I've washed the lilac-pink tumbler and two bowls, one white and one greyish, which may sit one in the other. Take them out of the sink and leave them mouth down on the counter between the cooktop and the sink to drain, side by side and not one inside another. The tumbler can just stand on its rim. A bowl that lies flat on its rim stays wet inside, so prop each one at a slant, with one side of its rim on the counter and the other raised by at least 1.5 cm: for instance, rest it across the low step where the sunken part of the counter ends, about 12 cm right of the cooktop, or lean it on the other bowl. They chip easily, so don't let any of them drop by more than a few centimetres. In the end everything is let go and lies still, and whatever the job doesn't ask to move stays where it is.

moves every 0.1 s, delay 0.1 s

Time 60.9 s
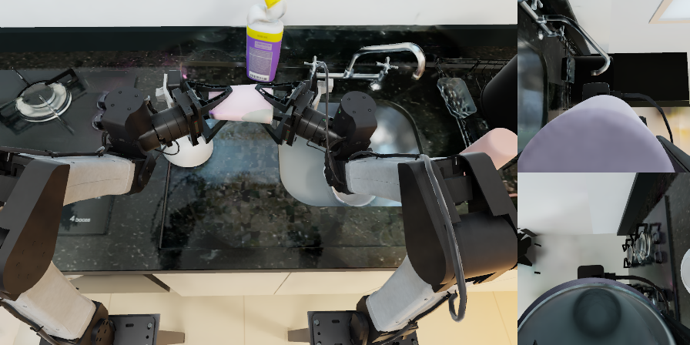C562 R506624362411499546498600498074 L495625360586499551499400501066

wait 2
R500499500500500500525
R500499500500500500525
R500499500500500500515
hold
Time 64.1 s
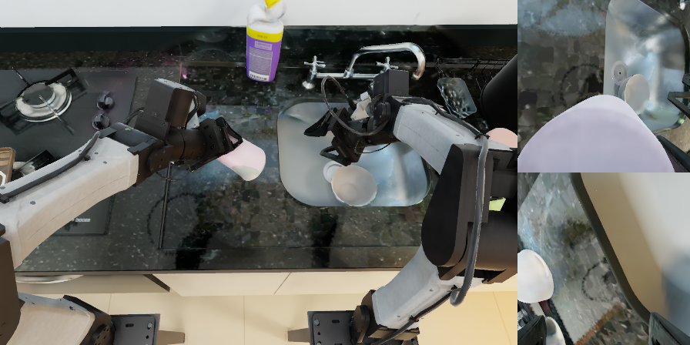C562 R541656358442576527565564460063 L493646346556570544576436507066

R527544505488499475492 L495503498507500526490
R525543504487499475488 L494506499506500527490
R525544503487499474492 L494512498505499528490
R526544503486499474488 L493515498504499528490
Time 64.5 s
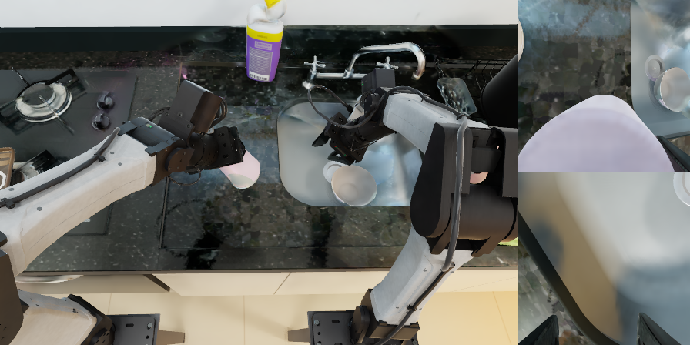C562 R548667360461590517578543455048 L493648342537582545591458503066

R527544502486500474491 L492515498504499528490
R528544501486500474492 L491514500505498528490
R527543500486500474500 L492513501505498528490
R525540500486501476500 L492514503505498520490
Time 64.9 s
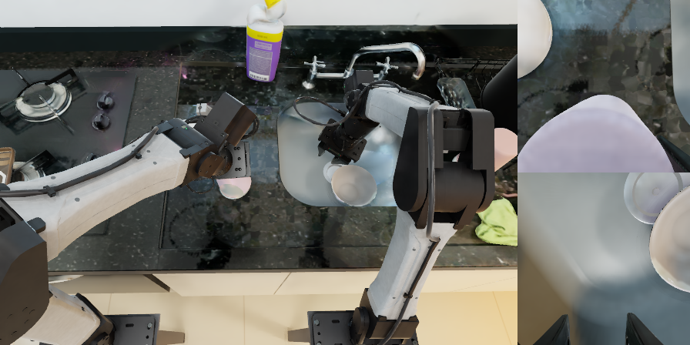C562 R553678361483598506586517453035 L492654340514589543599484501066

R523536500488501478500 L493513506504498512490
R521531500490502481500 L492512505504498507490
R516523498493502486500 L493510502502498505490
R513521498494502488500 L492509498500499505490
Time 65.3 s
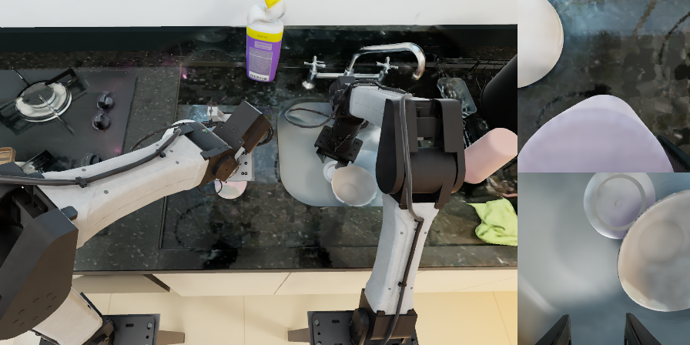C562 R558687362502600496588496453035 L492656341505588547600494501066

R511520498494501489500 L491510496499499506490
R509521497493501489500 L492510496499499505490
R509521495493501490500 L492510496499499505490
R508520496494502491500 L492510495499499505490
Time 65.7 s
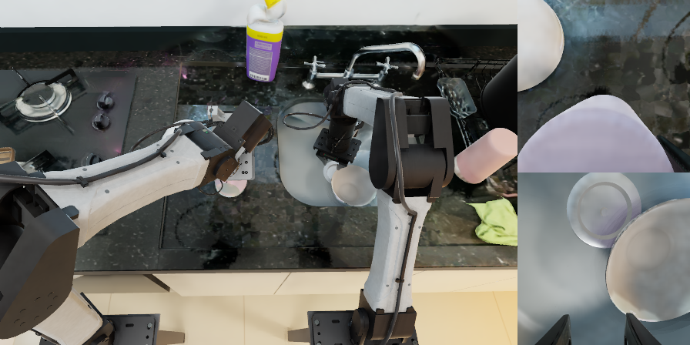C562 R560690362511599492587487453035 L492656342504588548600495502066

R509519497494502491500 L493509495499499505490
R508519496494502491500 L495507496499500504490
R507518496495501492500 L496504497
R506515495496501494500 L497502497
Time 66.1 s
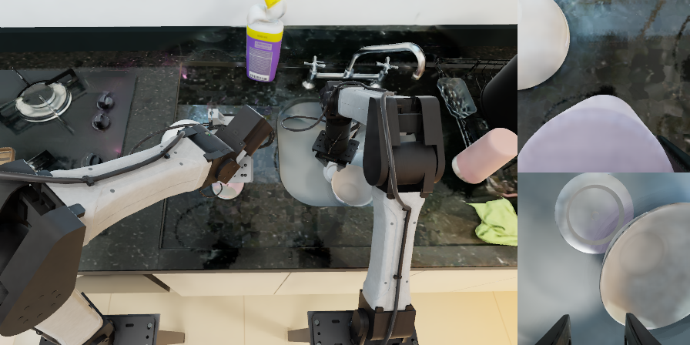C562 R562693362516598489586481453035 L490658341501588547600498502066

R505512496496501496500 L498501498
R505512496497501496500
R504512496497501497500
R504512495496501497500
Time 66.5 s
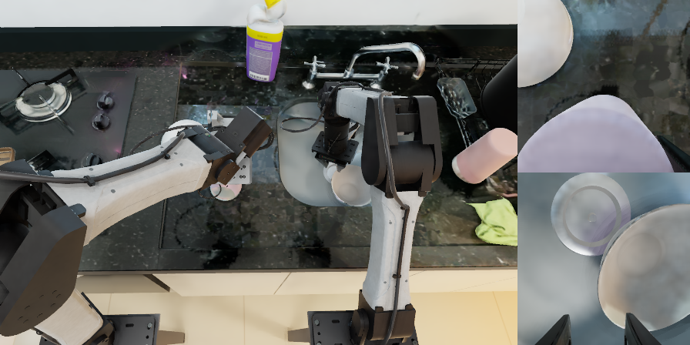C562 R562693362518598489586478453035 L490659341500588547600499502066

R503510497497501497500
R502505498
hold
hold
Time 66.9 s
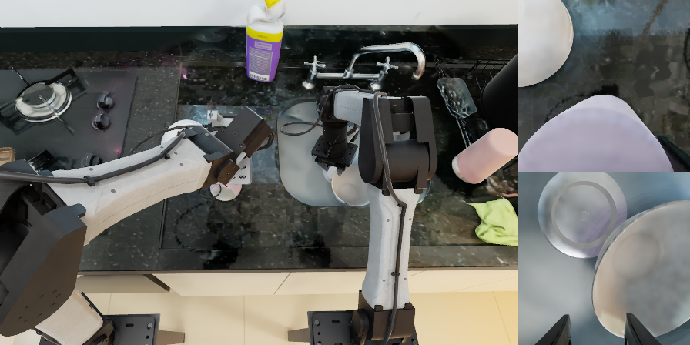C562 R563696361521597486585475453035 L490659341500588547600499502066

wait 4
L500503500
L500506500
L501506500
L502503502
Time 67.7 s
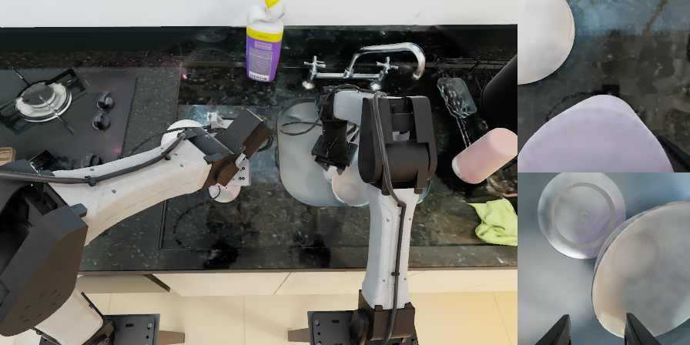C562 R563696361521597486585475453035 L489660340499589546600500502066

L503501502
L502502502
L502501502500500499533
L502501502500500499533
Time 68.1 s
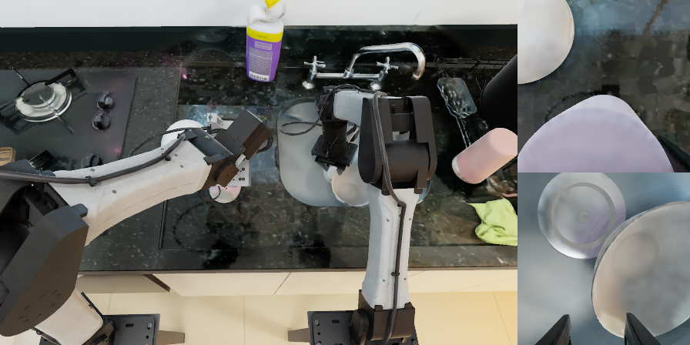C562 R563696361521597486585475453035 L489660340499589546600500502072

L502501502500500499520
L501502502
L501502501
L500502500
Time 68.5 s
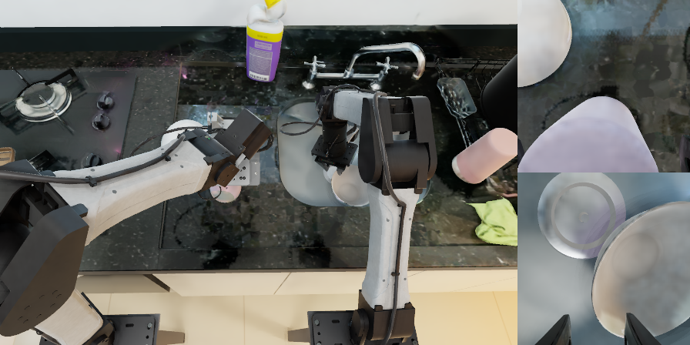C562 R563696361521597486585475453035 L490660341500588547600499502098

L499488494
L499473488
L502458485
L509440489505499495500
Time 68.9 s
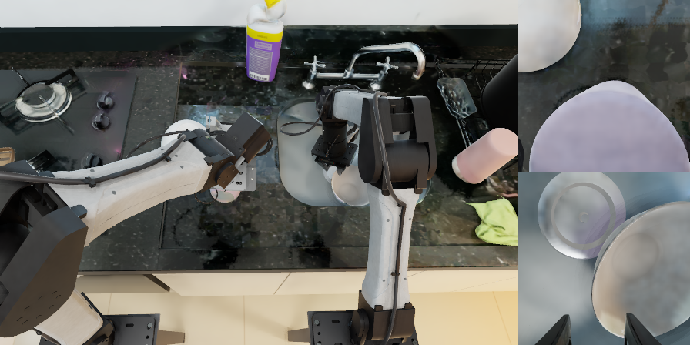C562 R563696361521597486585475453035 L487660336496591542600504501098

L500432493507498493500
L488432495506497493500
L471437500507498494500
L462440506509500494500
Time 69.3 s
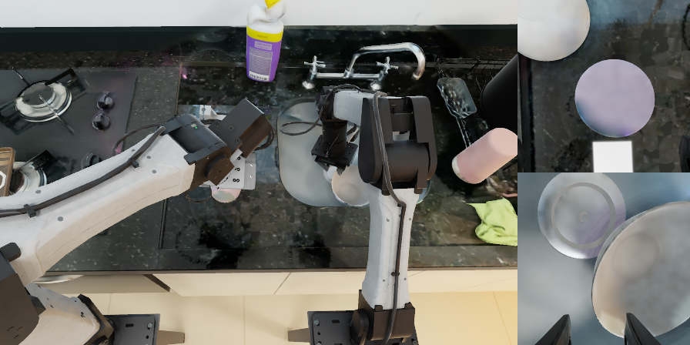C562 R563696361521597486585475453035 L485643331497590543600503500098

L457453511510502496500
L459466512511505497500
L460479511510507499500
L471491504505507501500
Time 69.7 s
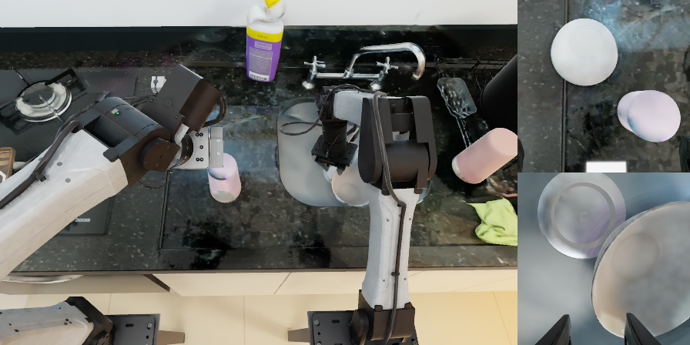C562 R563696361521597486585475453035 L473629335501585553600497503098

L472492504505507501500
L470491507507507500500
L462488509509507499500
L473489504507507500500
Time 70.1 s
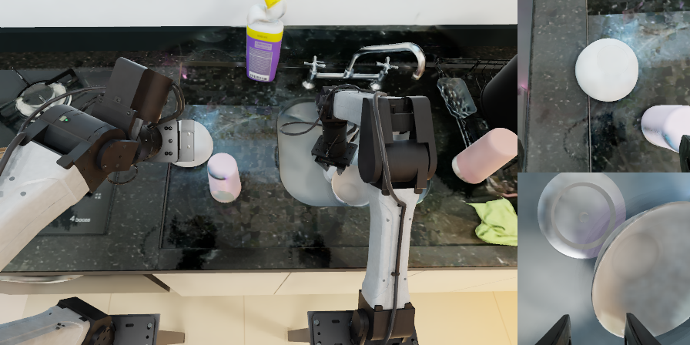C562 R563696361521597486585475453035 L460626339502580560600498499098

L475490503506509500500
L473491506507509499500
L468490508508508499500
L478491504506509499500
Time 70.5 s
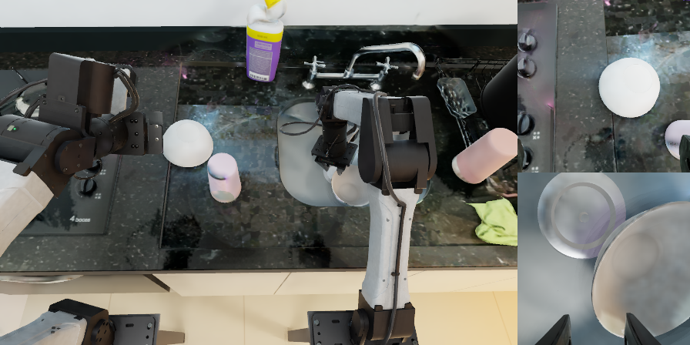C562 R563696361521597486585475453035 L448623343503574567600499497098

L484492502505509499500
L487493502505509499500
L486493502506507499500
L489493501505507499500
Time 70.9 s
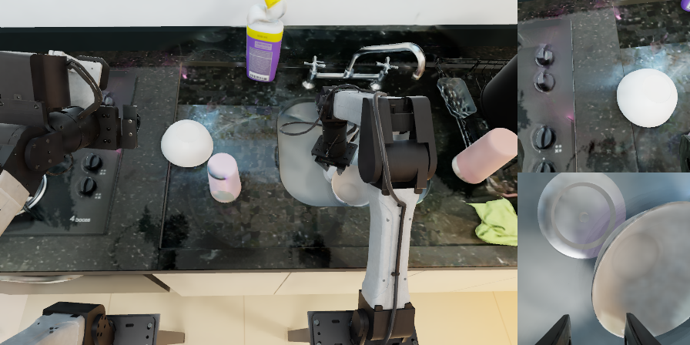C562 R563696361521597486585475453035 L440621345506570571600500493098

L493494500504506498500
L495494500504506498500
L496494500504505498500
L496495499504504498500
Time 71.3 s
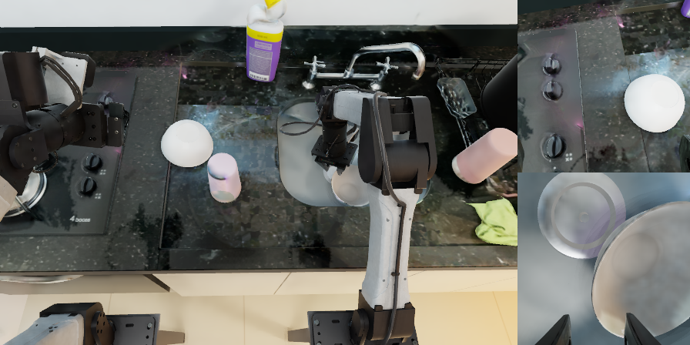C562 R563696361521597486585475453035 L435620346508568573599500489098

L496495499503504498500
L496495499503504498500
L498495499503503498500
L501495498503503499500
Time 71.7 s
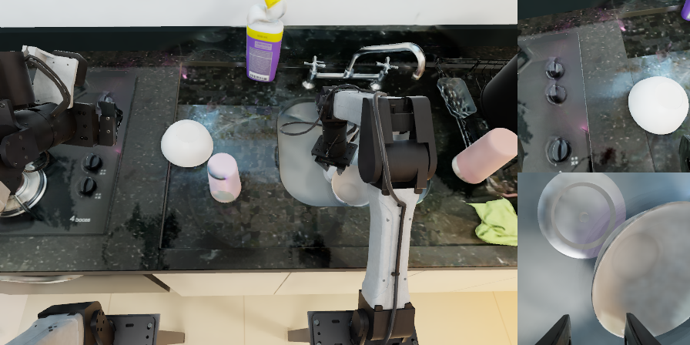C562 R563696361521597486585475453035 L433619347509566574599500488098

L502497498502502499500
L502497497
L502497497
L502497497
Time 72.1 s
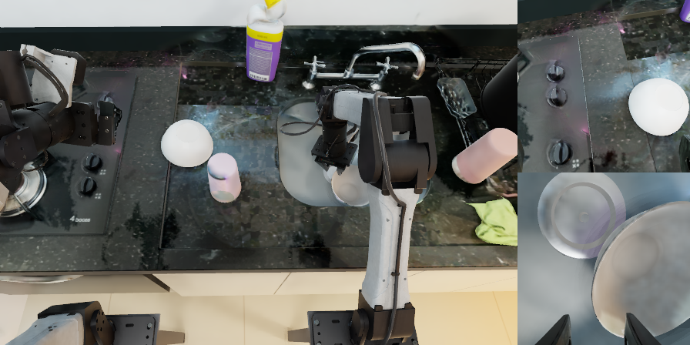C562 R563696361521597486585475453035 L433619347510566575599500487098

L502497498
L501498498
hold
hold
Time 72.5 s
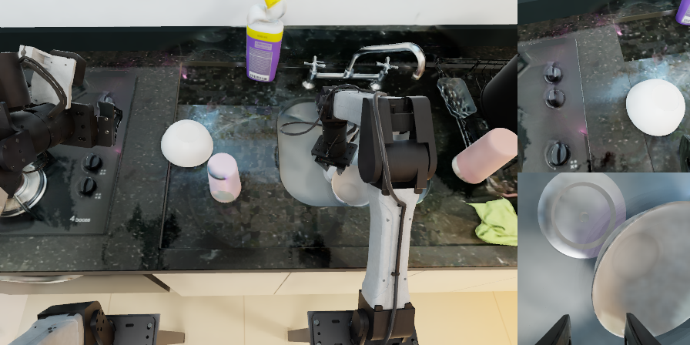C562 R563696361521597486585475453035 L433618347511565575599499486098

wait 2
R502509499
R503518498
R505525496
R506527493
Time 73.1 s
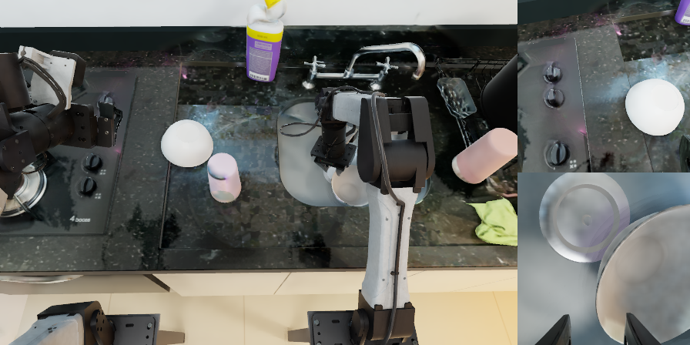C562 R563699362521597487585475453035 L433618346512565575599499486098

R507525490
R508523489
R507515491
R506509492
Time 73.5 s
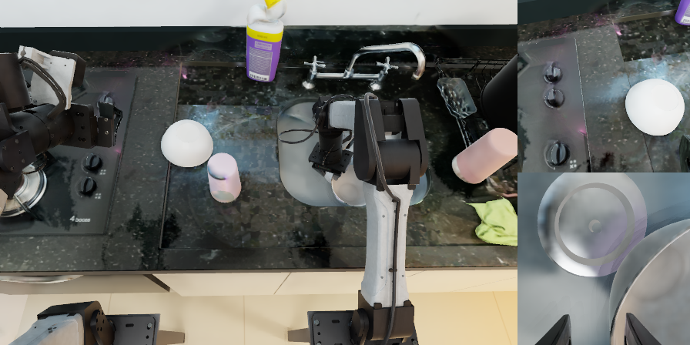C562 R563706361521597487585475454035 L433618346512565575599499486098

R506504493
R506504494
R506504494499501500465
R506504494499501500465
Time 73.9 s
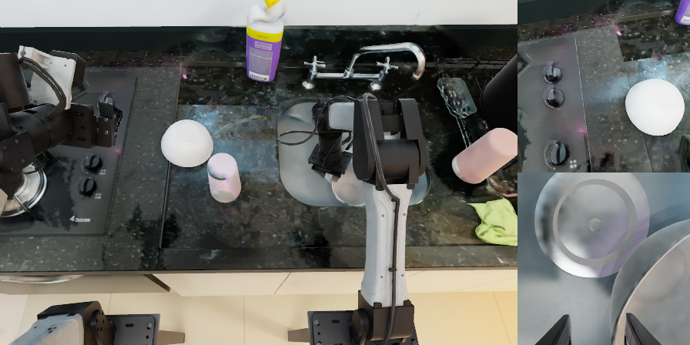C562 R563707361521597487585475454023 L433618346512565575599499486098

R505503495499501500488
R503503495499500501494
R503503495499500501494
R503503495499500501494
R503503495
R503503495
R503498495
R503493495
R503478496
R503464497
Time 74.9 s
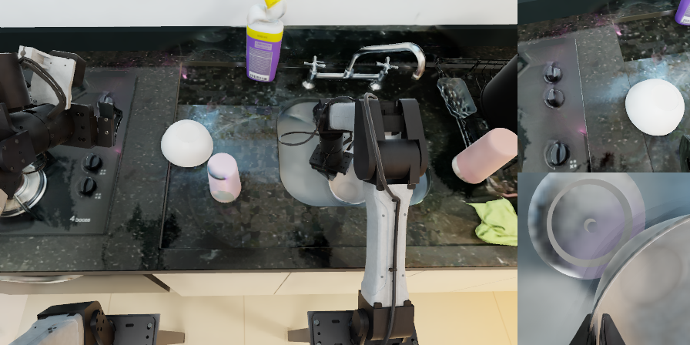C562 R564706360522597486585474454007 L433618346512565575599499486098

R503465499
R502469507505501500495
R503474511506500499495
R504477509505500499495
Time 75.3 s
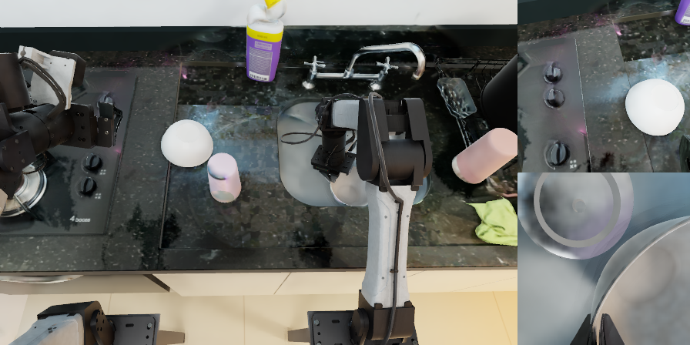C562 R564703358520596482585474455006 L433618346512565575599499486098

R504478508505500498495
R504478508505500498495
R504480508505501498495
R504487506503501498495
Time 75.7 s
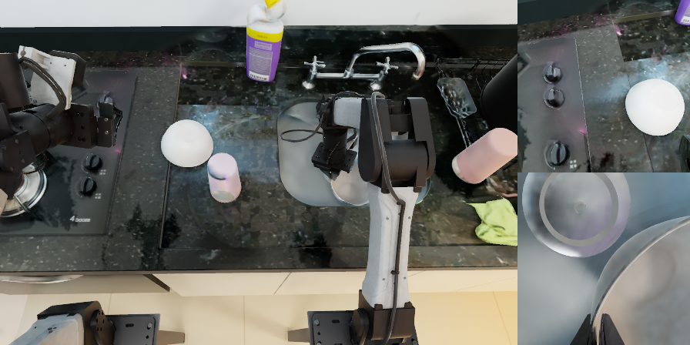C562 R564700359520597484586475454006 L433618346512565575599499486098

R504494502
R503500500
R502500501
R501500502
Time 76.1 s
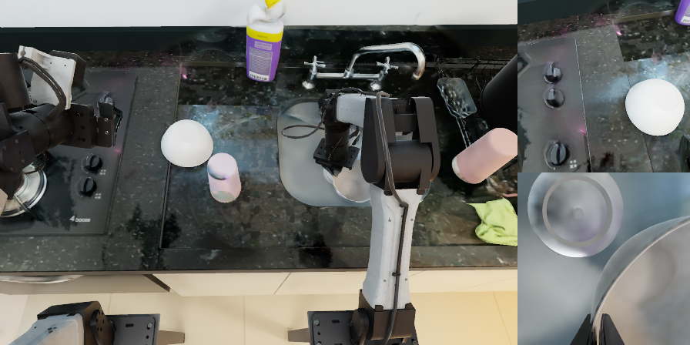C562 R564698360520597485585475454006 L433618346512565575599499486098

hold
hold
hold
R499501502
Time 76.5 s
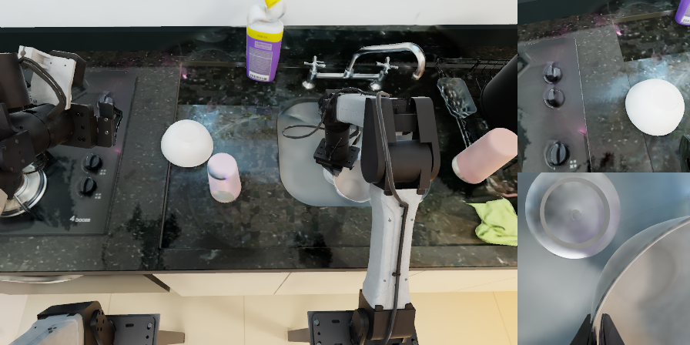C562 R565697360521597486585475454006 L433618346512565575599499486098

hold
hold
hold
hold
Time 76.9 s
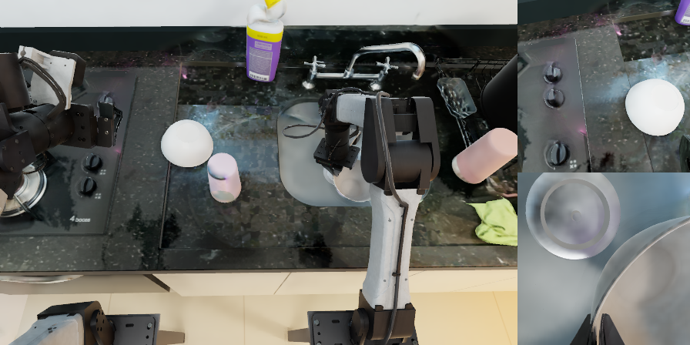C562 R565697360521597486585475453006 L433618346512565575599499486098

hold
R500502499
R500502499
R496483500503499507495
R493464502507499514495
R486448505510499521495
R480438509513498524495
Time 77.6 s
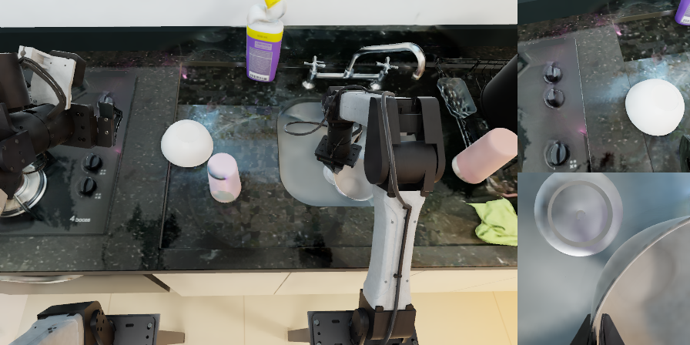C562 R564693361515598489586481452006 L433618346512565575599499486098

R470442511513497526495
R462449508511496527495
R456454510511496528495
R453452516513496528495
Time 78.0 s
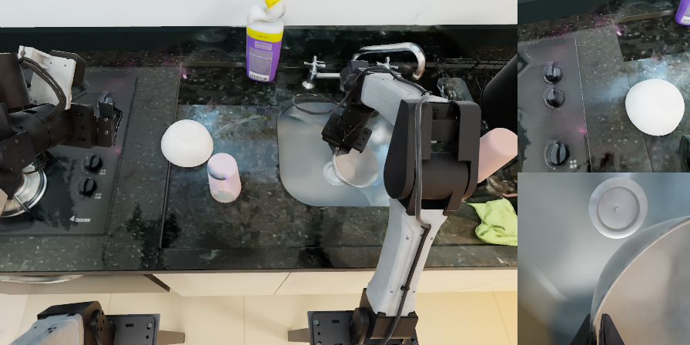C562 R559676364497600499587502451006 L433618346512565575599499486098

R450448522515497529495
R447445525516497529495
R444446525516497530495
R439447524515497530495
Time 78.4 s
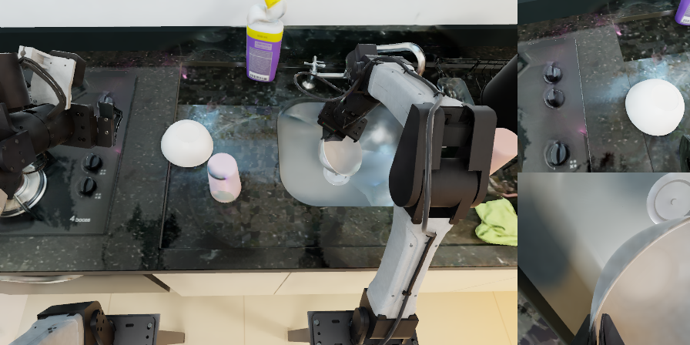C562 R548664369473596509584528453006 L433618346512565575599499486098

R436448525516497530495
R435448525516497531495
R438449522515497530495
R442451518513497528495
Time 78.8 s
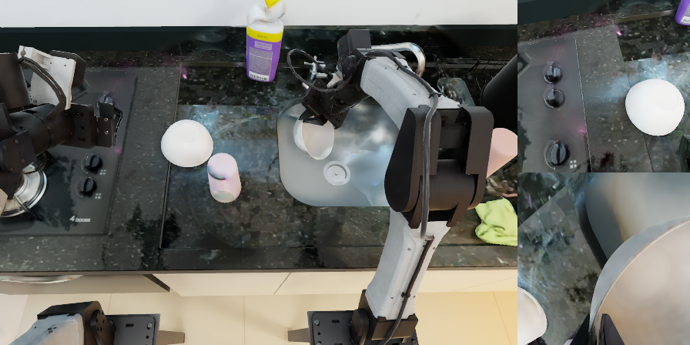C562 R532656377452585522575552459006 L433618346512565575599499486098

R450455512510496525495
R451457510509496524495
R450457511510495525495
R453460509510495523495
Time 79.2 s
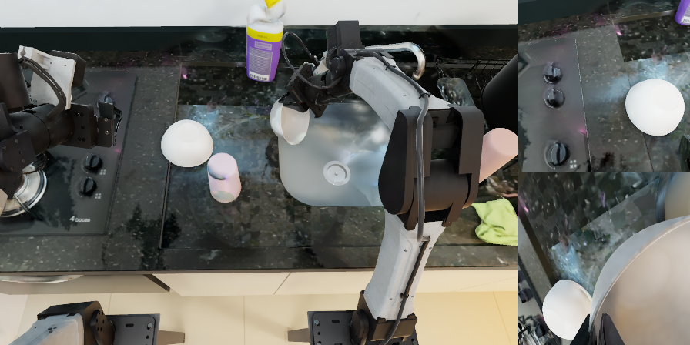C562 R520648383438572531563569465006 L433618346512565575599499486098

R451465505507494523495
R451470504506494524495
R455476501504493522495
R454485498502493522495
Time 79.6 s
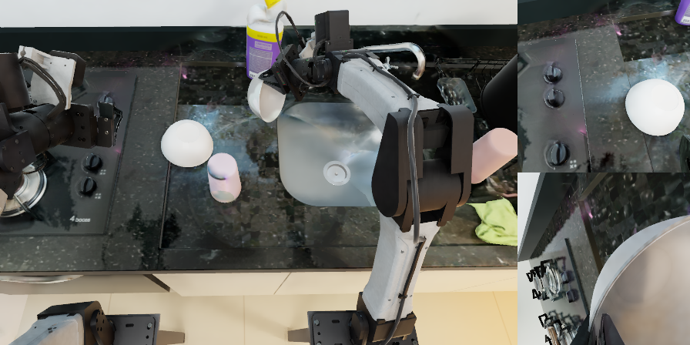C562 R508638391426554540549584477006 L433618346512565575599499486098

R452491499501492522495
R455498498499492519495
R455506497497491518495
R454506501499492519495
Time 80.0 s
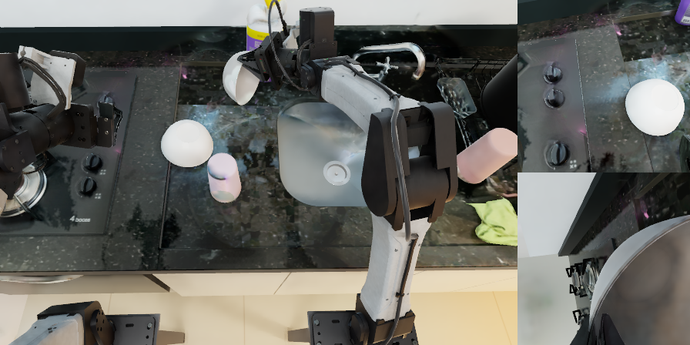C562 R495631395417535544533593486006 L433618346512565575599499486098

R458505500500492517495
R457506500499492517495
R455503503502492517495
R459500504503492516495
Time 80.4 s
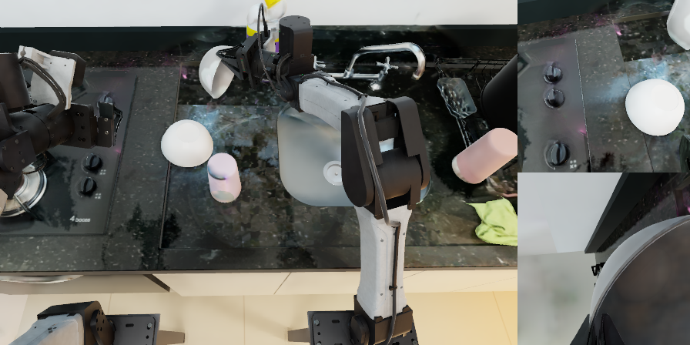C562 R483632399412518544516598492006 L433618346512565575599499486098

R458501506503493516495
R457501509505494517495
R462503508505494515495
R466513505504495514495
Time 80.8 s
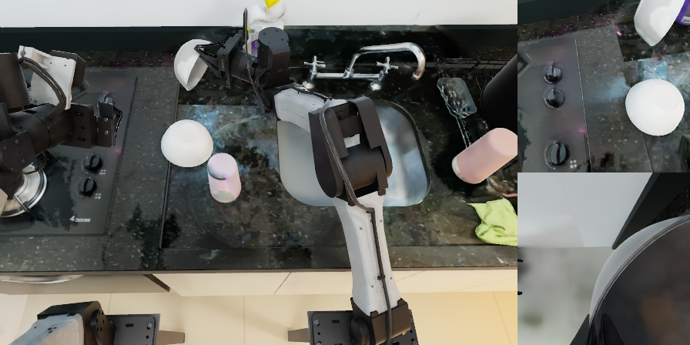C562 R471632403409499541499600499006 L433618346512565575599499486098

R473517504505496513495
R477516505505497512495
R481515503504497510495
R486511501504497507495
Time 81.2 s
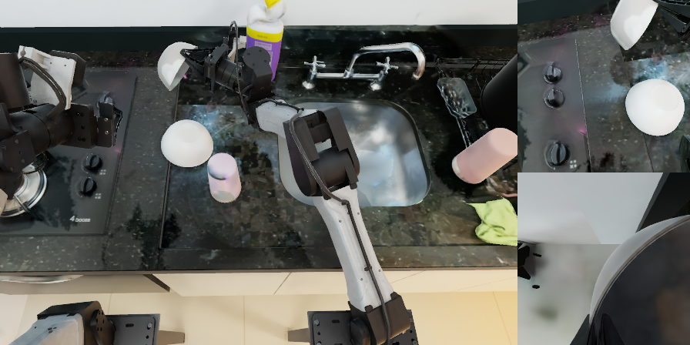C562 R462639406409486539486599503006 L433618346512565575599499486098

R490506498504498505495
R493503496504498504495
R493502496505498504495
R492503495505497503495
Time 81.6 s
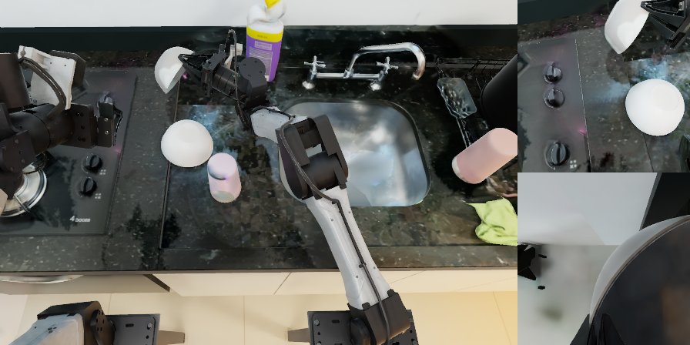C562 R461643407410481539481598503006 L433618346512565575599499486098

R492506495505497503495
R492507494505497503495
R493505493504498502495
R493501493504498501495
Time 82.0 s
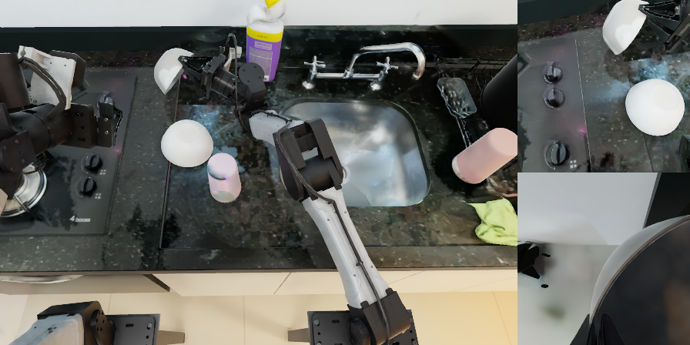C562 R460646408410478538478597504006 L433618346512565575599499486098

R493497493504498501495
R494496493505498501495
R494497493504498501495
R494497493504498501495
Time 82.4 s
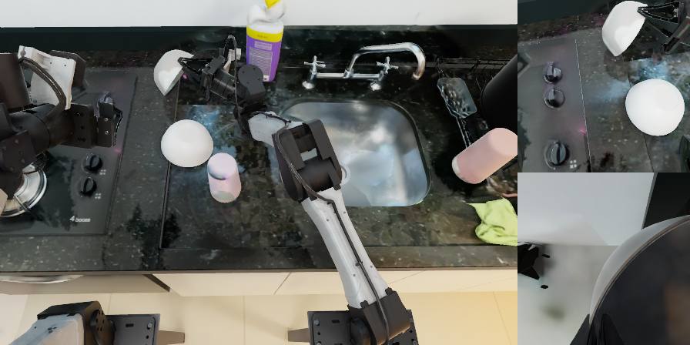C562 R460646407410478538478597505006 L433618346512565575599499486098

R495499495503498500495
R497500496502498500495
R499500498
hold
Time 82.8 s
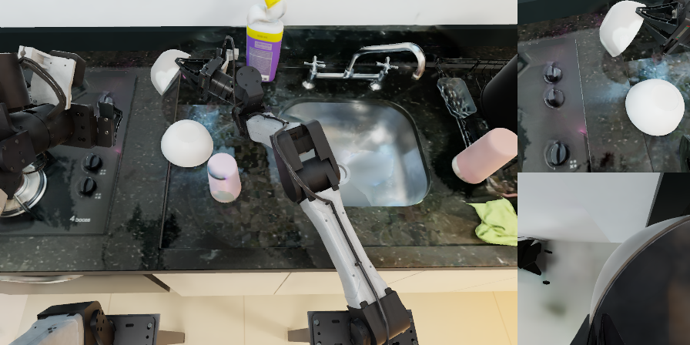C562 R459645406410476537477597506006 L433618346512565575599499486098

hold
hold
hold
hold
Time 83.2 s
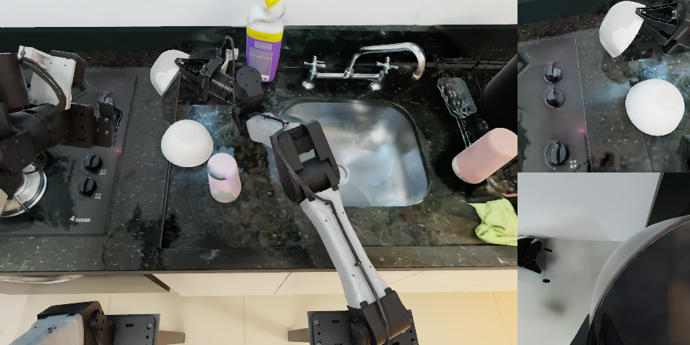C562 R458645406410476536477597507006 L433618346512565575599499486098

hold
hold
hold
R497503500
R492506500
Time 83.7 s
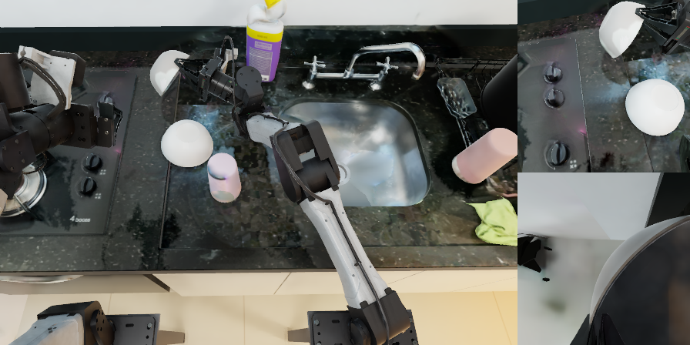C562 R458645406410476535477597507006 L433618346512565575599499486098

R492510500
R493512499
R494513499
R496512500
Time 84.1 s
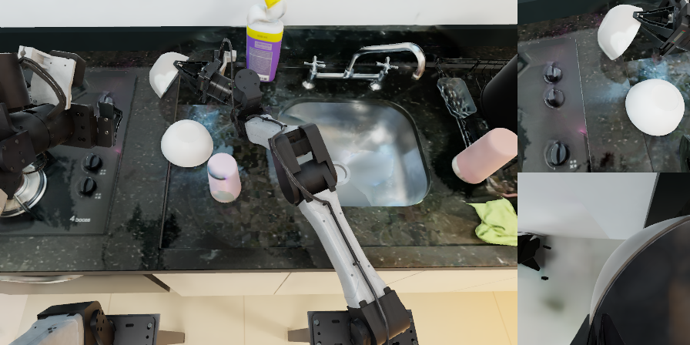C562 R457647406410475535476597508006 L433618346512565575599499486098

R497509500
R497509500
R497509500
R497509500
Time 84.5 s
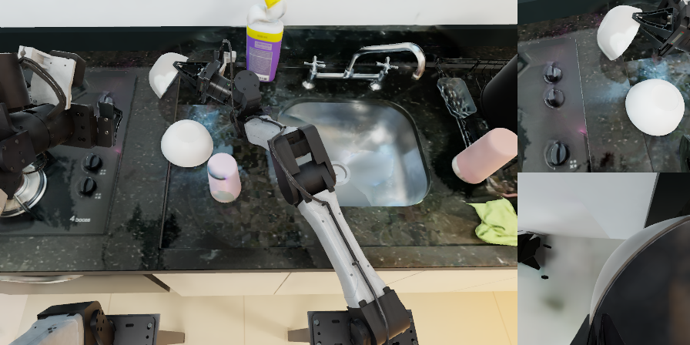C562 R457648406410475535476597509006 L433618346512565575599499486098

R497509500498501499514
R497509499498501499507
R497509500
R498510500
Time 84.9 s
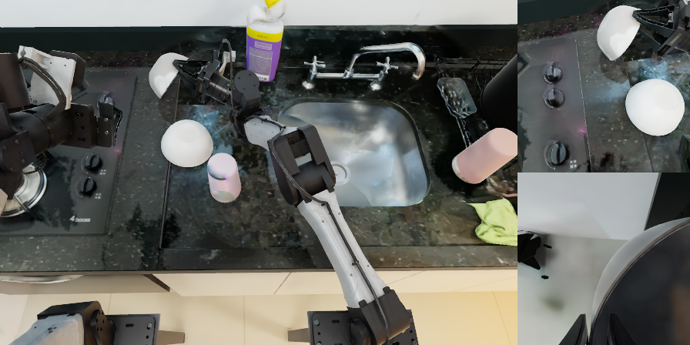C562 R457647406410474535476597509014 L433618346512565575599499486098

R499510500
R501509500
R501509500
R505509498
